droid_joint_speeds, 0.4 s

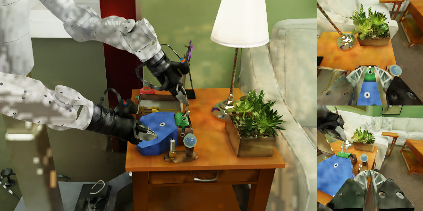R joints -65 -22 19 -102 63 -5 -17, 488 -205 140, 81 31 -50, 36 -93 -1, 7. L joints 47 -93 -42 -64 -78 39 69, 598 -18 167, 57 6 -82, 7 -100 -3, 19. Camera 527 -976 681, -2 87 -49, 100 3 0

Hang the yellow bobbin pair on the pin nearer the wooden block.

[0.00, 0.00, 0.00, 0.00, 0.00, 0.00, 0.00, 0.94, 0.00, 0.00, -0.01, -0.03, -0.02, 0.02, 0.04, 0.83]
